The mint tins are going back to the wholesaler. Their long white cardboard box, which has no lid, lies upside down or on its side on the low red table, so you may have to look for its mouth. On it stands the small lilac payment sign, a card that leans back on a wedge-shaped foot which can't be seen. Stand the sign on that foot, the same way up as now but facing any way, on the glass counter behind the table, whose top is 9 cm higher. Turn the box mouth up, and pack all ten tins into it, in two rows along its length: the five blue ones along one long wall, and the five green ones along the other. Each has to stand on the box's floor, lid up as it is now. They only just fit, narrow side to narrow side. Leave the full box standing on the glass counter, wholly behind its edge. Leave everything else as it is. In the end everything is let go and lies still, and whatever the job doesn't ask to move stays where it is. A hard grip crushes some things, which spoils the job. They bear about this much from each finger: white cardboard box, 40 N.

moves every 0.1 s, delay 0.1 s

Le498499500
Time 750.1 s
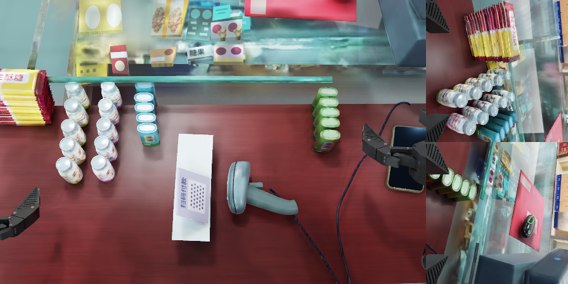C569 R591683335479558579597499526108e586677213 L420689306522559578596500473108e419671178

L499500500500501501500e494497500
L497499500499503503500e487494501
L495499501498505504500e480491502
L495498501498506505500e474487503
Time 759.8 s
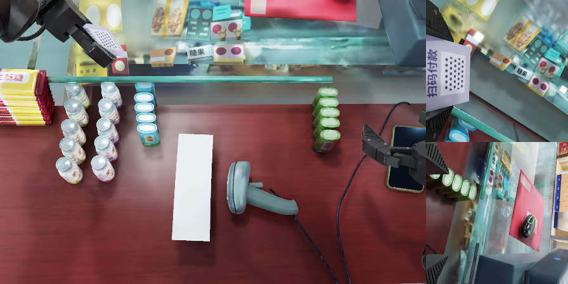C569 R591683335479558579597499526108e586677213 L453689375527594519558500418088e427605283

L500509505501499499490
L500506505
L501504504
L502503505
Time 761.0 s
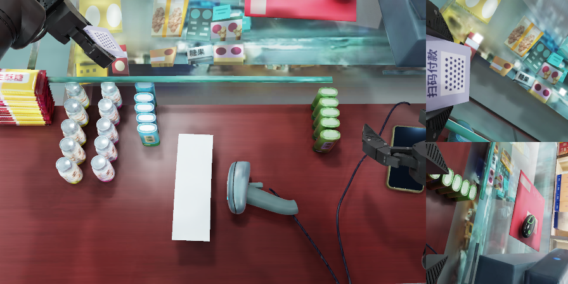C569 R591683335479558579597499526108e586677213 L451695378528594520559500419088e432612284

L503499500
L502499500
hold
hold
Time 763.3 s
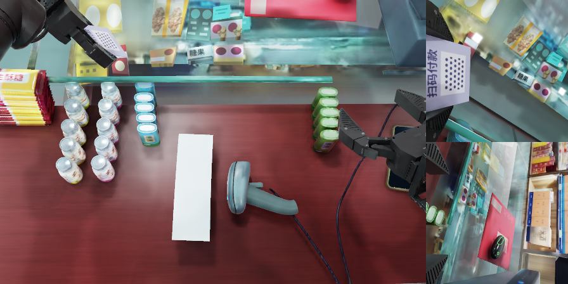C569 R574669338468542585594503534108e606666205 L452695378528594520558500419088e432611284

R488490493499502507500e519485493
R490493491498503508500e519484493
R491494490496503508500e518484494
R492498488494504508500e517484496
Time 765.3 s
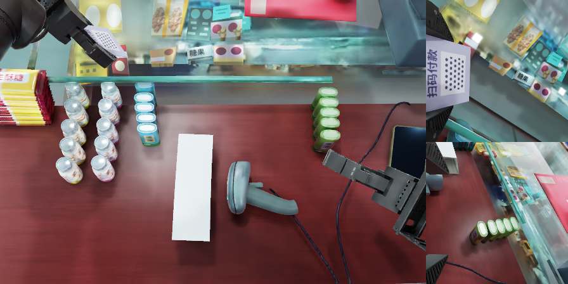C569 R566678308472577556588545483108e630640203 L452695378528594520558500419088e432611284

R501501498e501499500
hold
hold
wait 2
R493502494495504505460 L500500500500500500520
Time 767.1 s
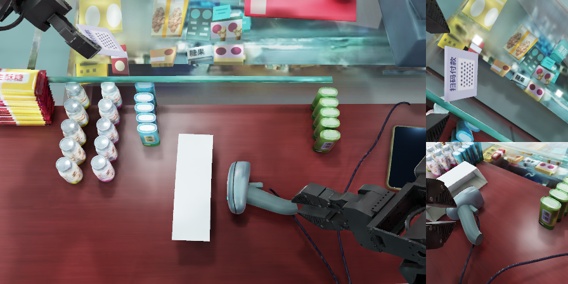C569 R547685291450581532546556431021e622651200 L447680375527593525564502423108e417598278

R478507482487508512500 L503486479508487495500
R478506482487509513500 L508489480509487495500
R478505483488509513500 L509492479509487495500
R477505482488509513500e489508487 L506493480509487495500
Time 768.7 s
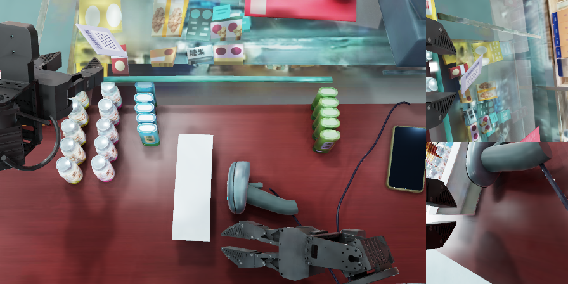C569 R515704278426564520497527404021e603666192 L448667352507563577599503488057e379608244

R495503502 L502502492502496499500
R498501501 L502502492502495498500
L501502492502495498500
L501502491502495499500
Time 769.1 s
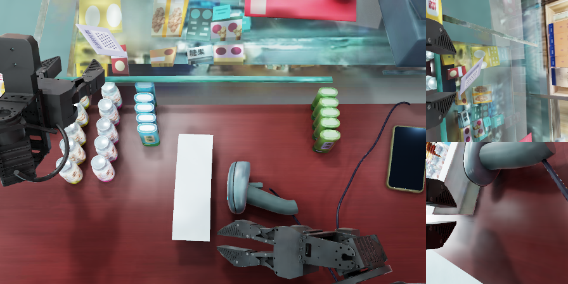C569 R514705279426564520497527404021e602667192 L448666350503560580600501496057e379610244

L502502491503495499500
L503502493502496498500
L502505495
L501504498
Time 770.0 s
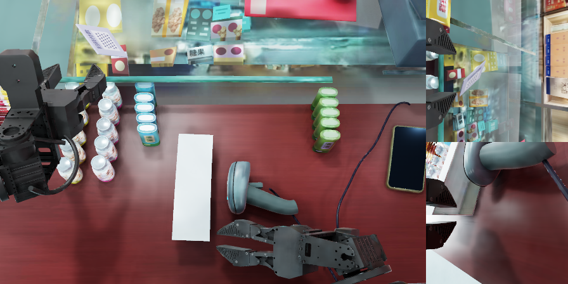C569 R514705279426564520497528404021e601667193 L448666347499558582600499502057e379611243

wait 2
R493505501
R487510503
R485510502
R488509502
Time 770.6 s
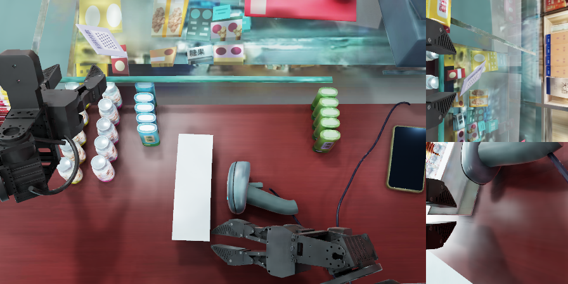C569 R510708280426564521497528404021e600669194 L448666347499558582600499502057e379611243

R493505501
R494504501
R494505502
R494505502
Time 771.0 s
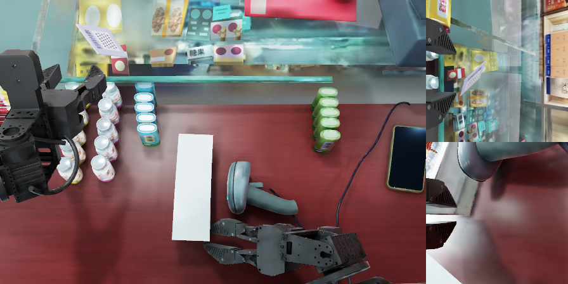C569 R507710280426564520497528404021e598670195 L448666347499558582600499502057e379611243

R496503501
R496503501
R495504501
R495505501
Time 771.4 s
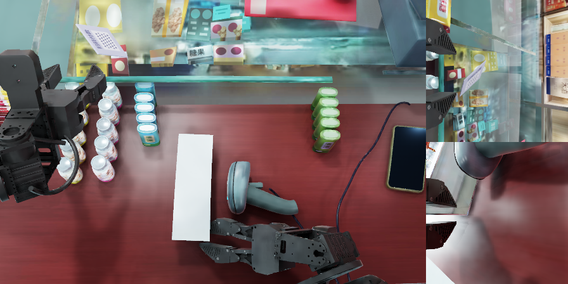C569 R506711281426564520497528404021e597671196 L448666347499558582600499502057e379611243

R495504501
R497502501500500500479
R499500500500500500479
R500500500500500500486
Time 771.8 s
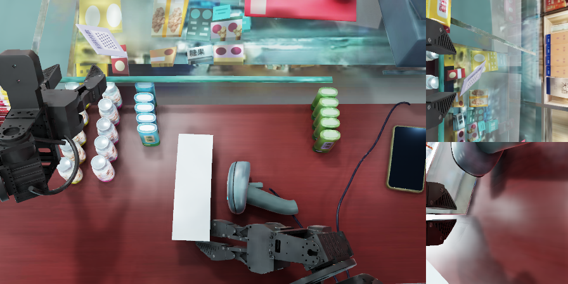C569 R504712281426564520497528404004e596671197 L448666347499558582600499502057e379611243

hold
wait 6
R501488502
R501476504
R500460511502499500497
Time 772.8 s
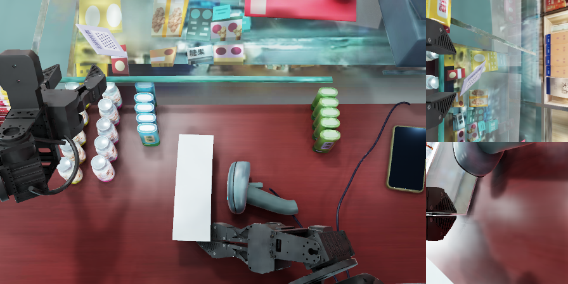C569 R505709281426564519498526404004e595672200 L448666347499558582600499502057e379611243

R501451516503498499497
R502452522507496496497
R503458524509493494497
R505466523511490492497
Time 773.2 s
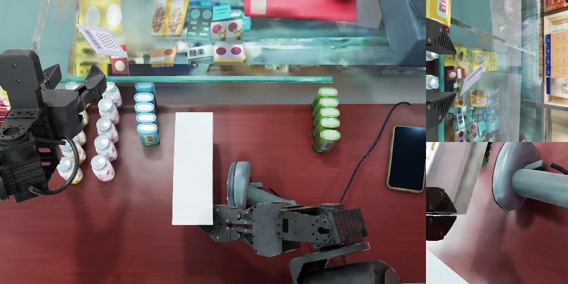C569 R506692288428567518505531405004e597672212 L448666347499558582600499502057e379611243

R506472523512489490497e519484552
R506477523512489489497e522478552
R508478524513489488497
R507480525512489489497
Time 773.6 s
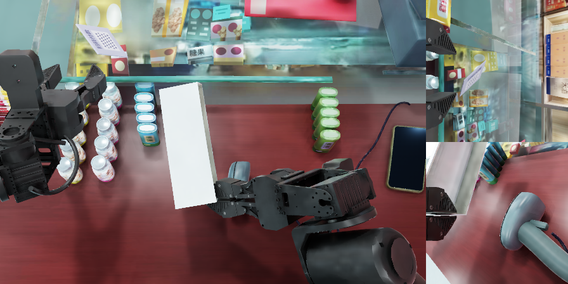C569 R509683296436575519525544414004e602666231 L448666347499558582600499502057e379611243

R508481526512489489497e515472541
R509483528512489489497e518467540
R511483529512489488497
R510485530512489489497
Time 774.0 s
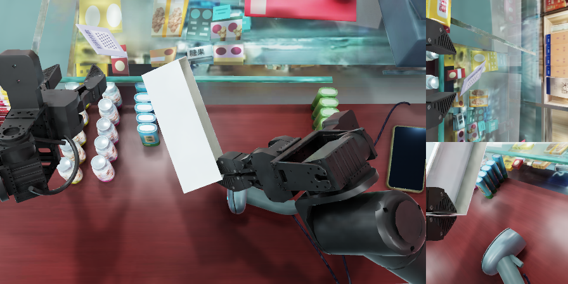C569 R512676306445581521546551427004e607655245 L448666347499558582600499502057e379611243

R510486531512489489497e510469527
R511488531511490489497e511466526
R513487532512490488497
R512489532512489489497
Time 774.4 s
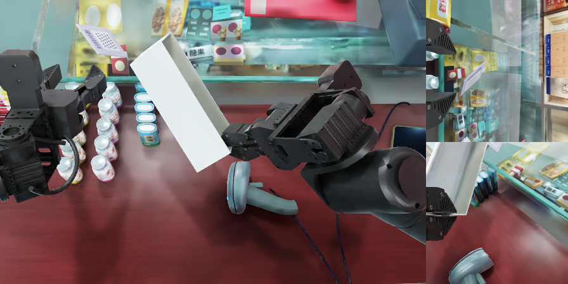C569 R516672318455585527565552445004e610645255 L448666347499558582600499502057e379611243

R511491532511489489497
R512492533511490489497e503473517
R511493532511490489497e503472516
R513494532512490489497
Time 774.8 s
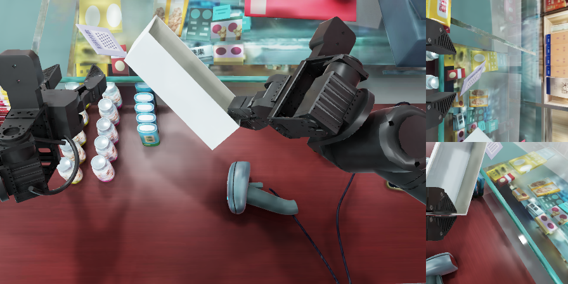C569 R520669331463587533581548465004e610637262 L448666347499558582600499502057e379611243

R511495533512489489497
R511497532511490489497
R510497531511490489497
R510499530510489489497
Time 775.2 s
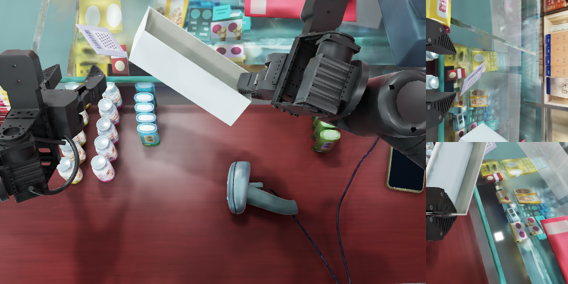C569 R524668343471586543592538486004e608630267 L448666347499558582600499502057e379611243

R510500530510489490497
R510501530511490490497
R509502529511490489497
R508504527511489489497
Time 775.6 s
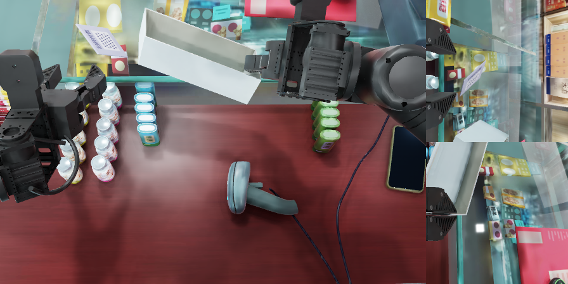C569 R528669355477583552597523506004e606626270 L448666347499558582600499502057e379611243

R508504527511489489497
R509507527510491490497
R508509529509491490497
R508512526506493492497
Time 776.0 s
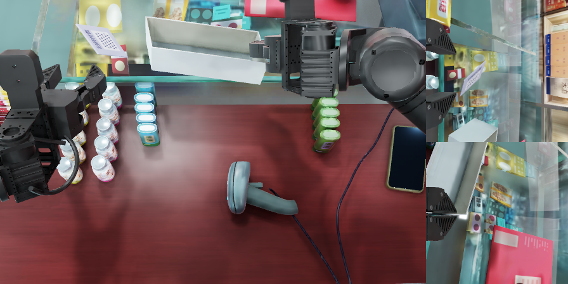C569 R532672367480577561597506523004e604624272 L448666347499558582600499502057e379611243

R506511522504496496497
R505509518503497497497
R503505509
R501504507
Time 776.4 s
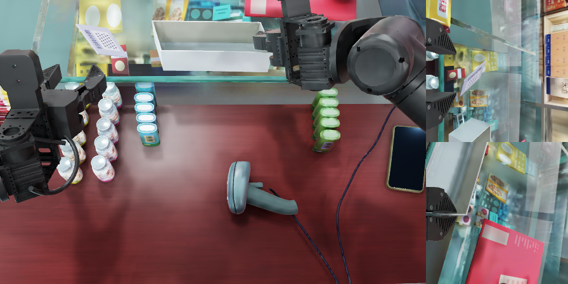C569 R534677374482576563596500528004e601623274 L448666347499558582600499502057e379611243

R500505508
R501506508
R501504507
R501503507
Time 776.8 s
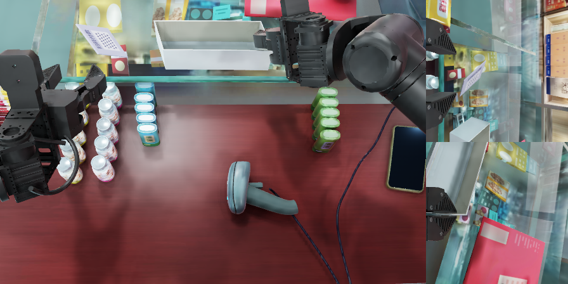C569 R534679377481576563596500528004e600623275 L448666347499558582600499502057e379611243

R501503507
R501503506
R500503506
R500501504
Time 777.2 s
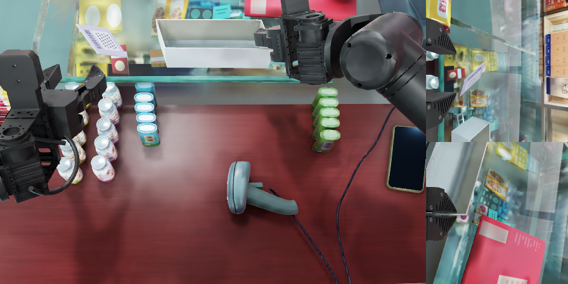C569 R535681379481576563596500528003e599623275 L448666347499558582600499502057e379611243

hold
R499498501
R499498501
R499498501
hold
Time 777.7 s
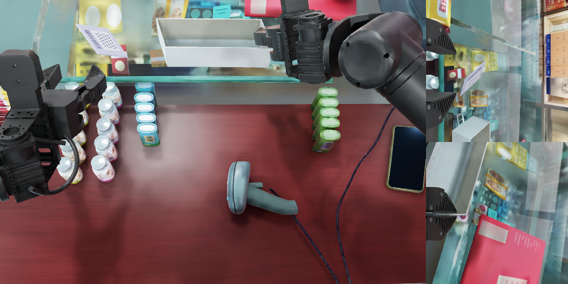C569 R535681379481576563596500528003e598623276 L448666347499558582600499502057e379611243

hold
hold
R500500500501500500514
R500500500501500500514
R500501499500500500511
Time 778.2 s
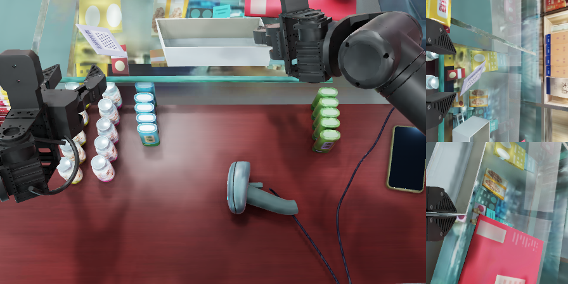C569 R534680380481575564596500528012e598623276 L448666347499558582600499502057e379611243

R501502499499500500505
R501502499
hold
hold
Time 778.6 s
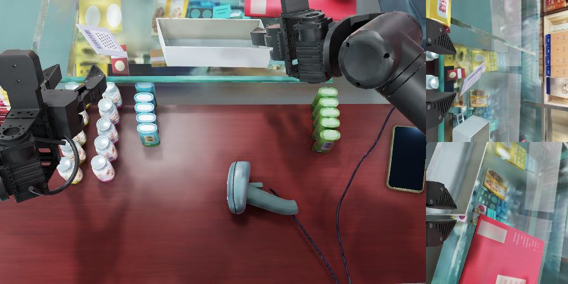C569 R535681379481575563596500528016e599623275 L448666347499558582600499502057e379611243

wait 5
R501487497
R502475494
R506465491502501500539
R509464487503502500539
R507477490502501500530
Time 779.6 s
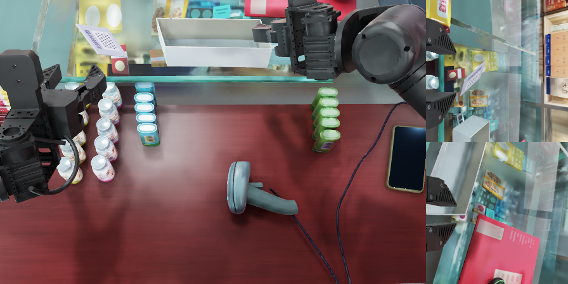C569 R537670375483575564596500526044e603621274 L448666347499558582600499502057e379611243

R511490485503503500512
R518498477504505500500
R522504470504505501500
R522505470504506501500
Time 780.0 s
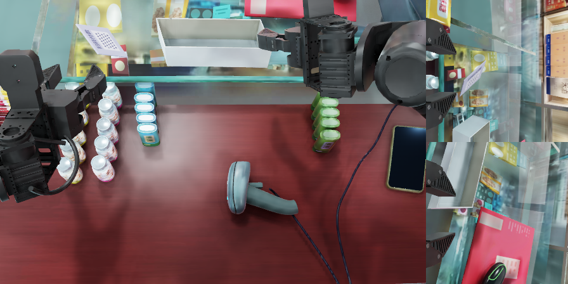C569 R543667367486571569598499520055e611622267 L448666347499558582600499502057e379611244

R522505470504506500500e524513471 L510502496
R521505470504506500500e523511471 L519504492
R521506470504506501500 L527507487
R522506469504506501500 L528508486
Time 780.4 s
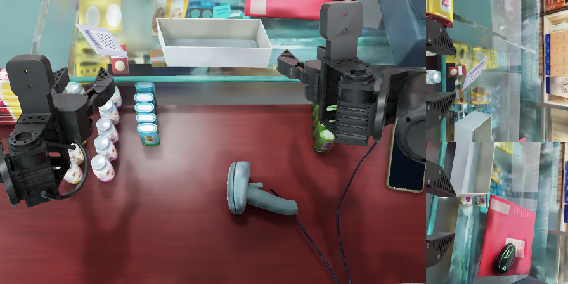C569 R552669356492566575599499511055e621625255 L454667345498557582600499502057e381612247

R522506469504506500500 L529511486
R522505469504506500500 L528512486
R521508470503506500500 L526516485
R522511470503506500500 L525518485
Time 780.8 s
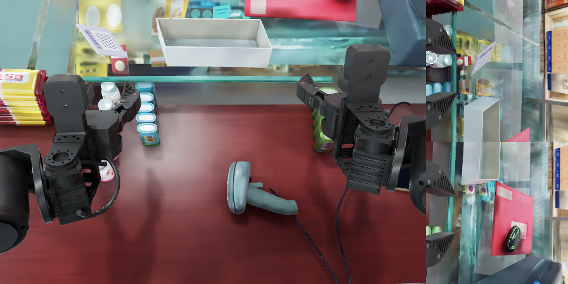C569 R561670344499561579600500501055e629624243 L465671340499557582600499502057e386615255

R518518471503505500500 L522522486
R517525472502504500500 L520524487
R511530477 L514526491
R507529483499502500500 L509525494
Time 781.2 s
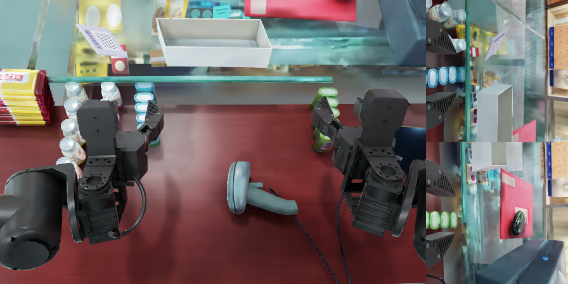C569 R568677335504557582600500495055e633623235 L474680335500557582600499501057e391620260

R504524488 L505520496
R502515493 L503512497
R502513496 L501510499
R501512498 L500510500
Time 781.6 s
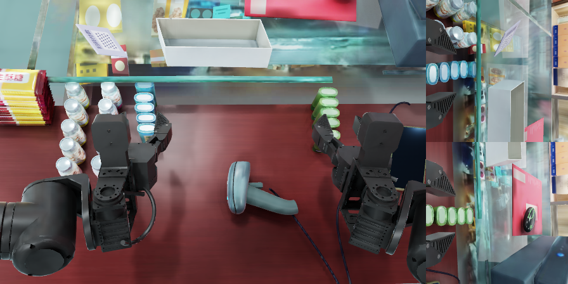C569 R569683332505557582600500494055e633624233 L475685334499557582600499502057e394624262

R500514497 L500511500
R500511498 L500509500
R500509498 L500507500
R501509498 L501507500
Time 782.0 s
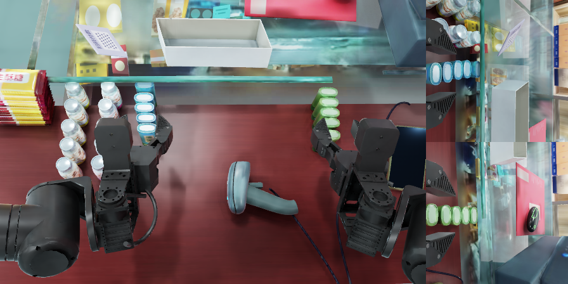C569 R569687331505557582600500494055e633626233 L475689334499558582600499502057e395626262

R500508498 L501507500
R500508498e498508497 L500507500
R500507498e498507497 L500506500
R501504499 L500503500
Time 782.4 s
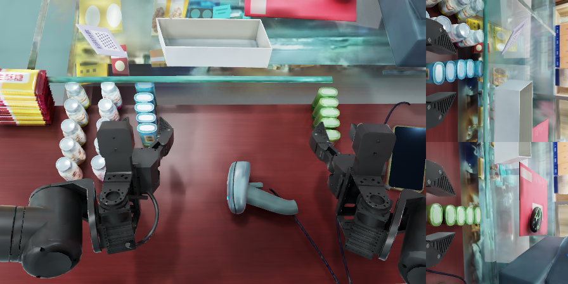C569 R569690331505557582600500494055e633627232 L476691334499558582600499502057e396627263

hold
hold
hold
L500506503
L500510505
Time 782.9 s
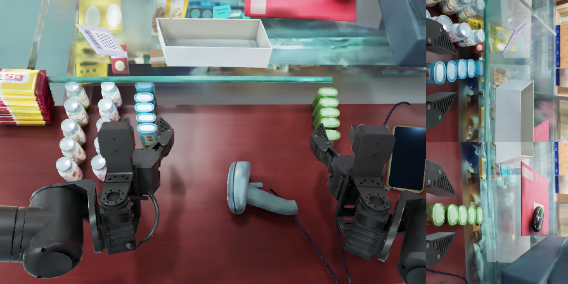C569 R569690331505558582600500494055e633628232 L476692334499557582600499502057e396627263

L499512505
L499507503
L499505502
L500505502
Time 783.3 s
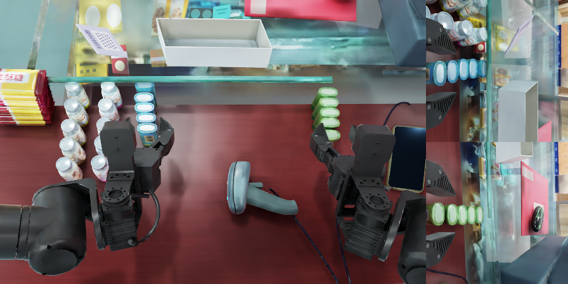C569 R569690331505558582600500494055e633628232 L476695335499558582600499502057e397629263

L500507503
L500507503
L500507503
L500506502
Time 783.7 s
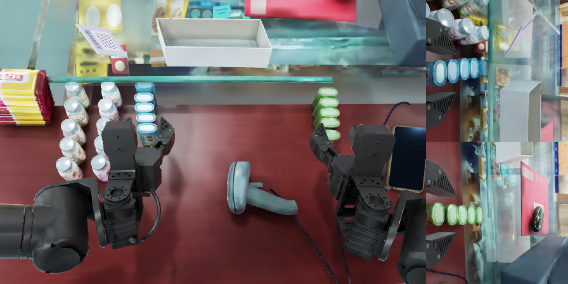C569 R569690331505558582600500494055e633628232 L476697337499558582600499502057e398630264

L500503501500500500473
L500501500500500500473
L500500500500500500480
L500500500500500500492
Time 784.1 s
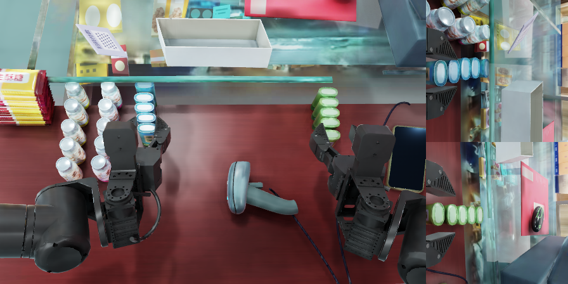C569 R569690331505558582600500494055e633628232 L476698337499558582600499502039e398630264

L500500500500500500492
L500500500500500500492
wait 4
L500488499
L501475498
L503457501
L506446504
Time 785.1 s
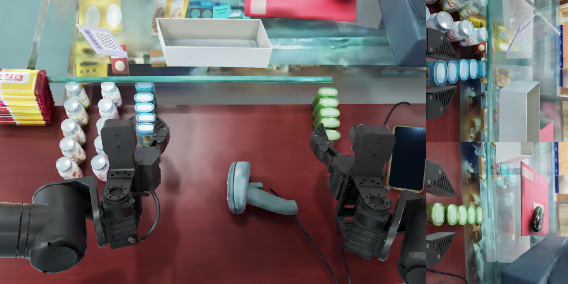C569 R569690331505558582600500494055e633628232 L476691335498559581600500502039e397626264

L509441514
L511440521
L511446528
L513453531503501500490
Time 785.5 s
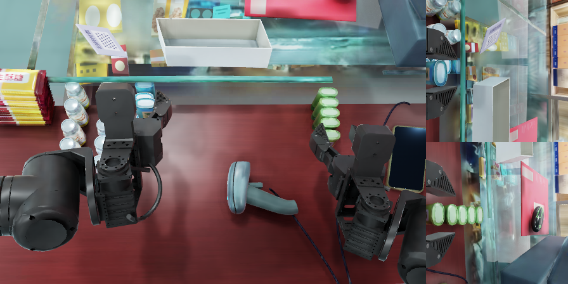C569 R569690331505558582600500494055e633628232 L479671342499559581600499502039e397616266

L511464533
L509470532
L508477532501501499490
L508480533e514483510
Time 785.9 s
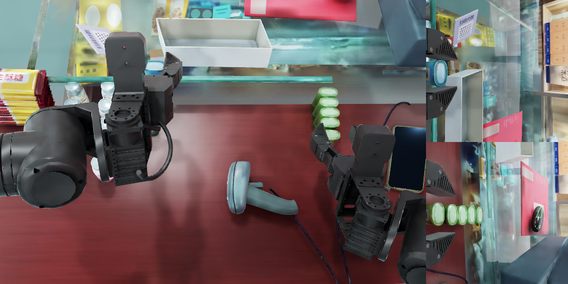C569 R569690331505558582600500494055e633628232 L484661354500559581600499500039e402609271

L507483535e517485512
L507487535
L505493532
L504493528
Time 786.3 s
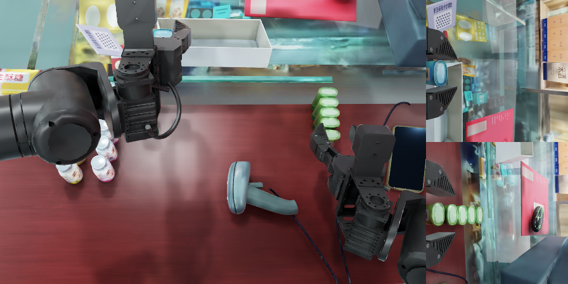C569 R569690331505558582600500494055e633628232 L487657367501558581600499500039e408605275

L503494523
L502495513
L502496510
L503498511
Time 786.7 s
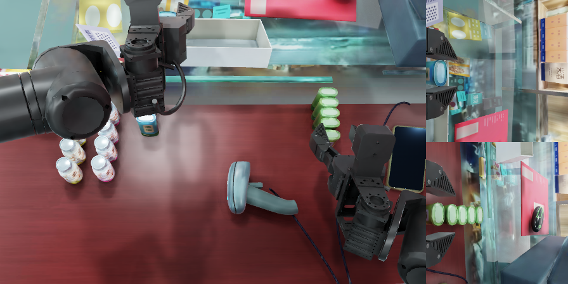C569 R569690331505558582600500494055e633628232 L488656373500558581600499500039e412604277

L502498512
L501498509
L501499508
L501499507
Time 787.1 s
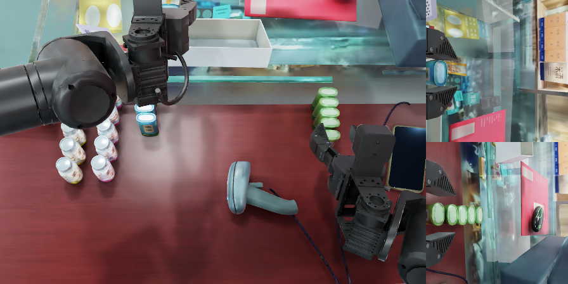C569 R569690331505558582600500494055e633628232 L489656378500558582600499500039e414604278

L501499507
L502500506
L502500505
L501500502
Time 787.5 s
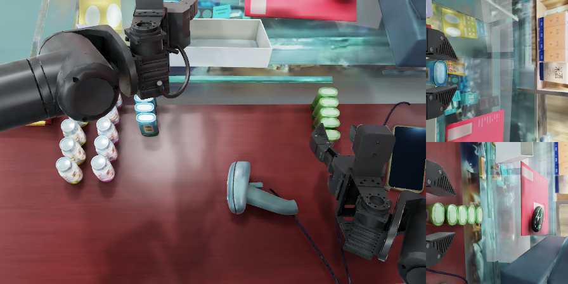C569 R569690331505558582600500494055e633628232 L489656380500558582600499500039e416604279

hold
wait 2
L500506501
L499513502
L499522505
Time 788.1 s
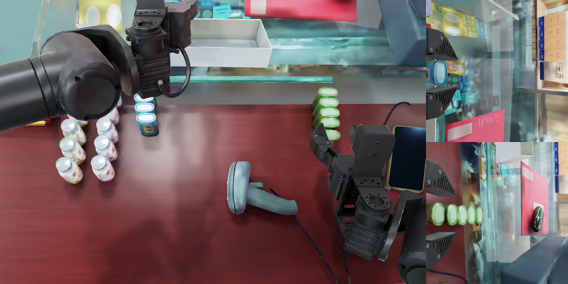C569 R569690331505558582600500494055e633628232 L489658380501558582600499500039e416606279

L498526506
L498518503
L498515503
L499514505
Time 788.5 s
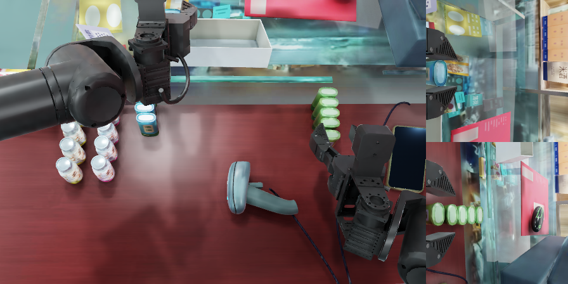C569 R569690331505558582600500494055e633628232 L489666382501557582600499500039e418609280

L498516504
L498509502
L498506502
L498506503
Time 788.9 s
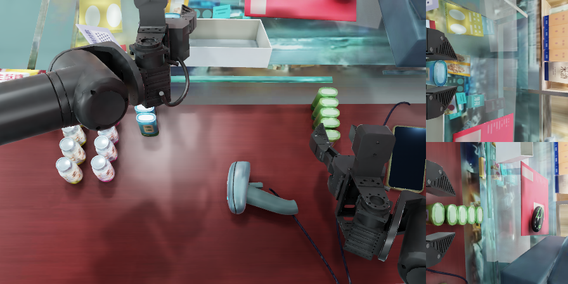C569 R569690331505558582600500494055e633628232 L488670383501558582600499500039e418611280

L498508503
L499505501
L499504501
L498504502
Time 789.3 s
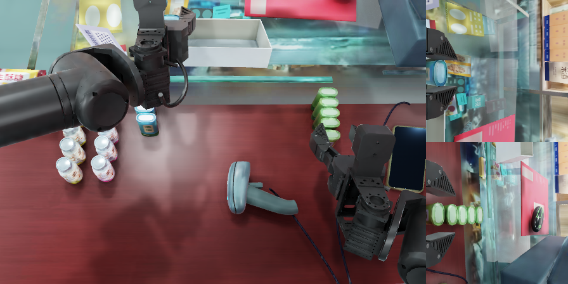C569 R569690331505558582600500494055e633628232 L488673384501558582600499500039e419613280

L497506503
L497505503
L499503501
hold
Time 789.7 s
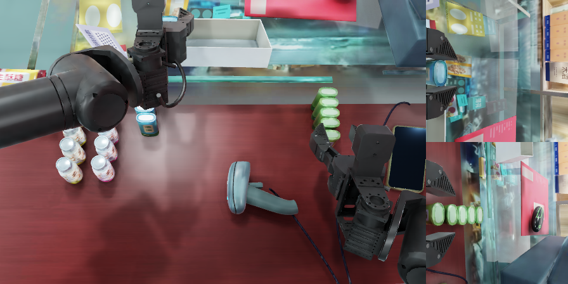C569 R569690331505558582600500494055e633628232 L487675385500558582600499500039e419613280

hold
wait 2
L500500500500500500518
L500500500500500500518
L500500500500500500514
